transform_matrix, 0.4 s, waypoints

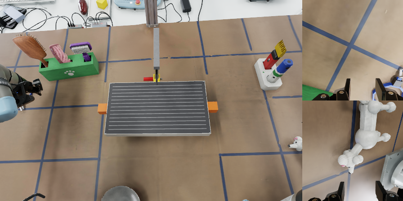R 388 -550 116, -62 27 -73, -78 -9 62, 51. L 571 515 96, 17 12 -98, -46 89 3, 41. Camera 203 -18 813, 41 4 -91, -2 -100 -6
right matrix: -0.098 -0.776 -0.623 0.388 -0.959 -0.095 0.269 -0.550 -0.268 0.624 -0.734 0.116; gripper: 0.051
left matrix: -0.869 -0.464 0.170 0.571 -0.449 0.885 0.121 0.515 -0.207 0.029 -0.978 0.096; gripper: 0.041

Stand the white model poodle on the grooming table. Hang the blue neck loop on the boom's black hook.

right matrix: -0.026 -0.702 -0.712 0.348 -0.995 -0.049 0.085 -0.640 -0.095 0.711 -0.697 0.081
left matrix: -0.883 -0.197 0.427 0.554 -0.175 0.980 0.090 0.621 -0.436 0.004 -0.900 0.076; gripper: 0.042
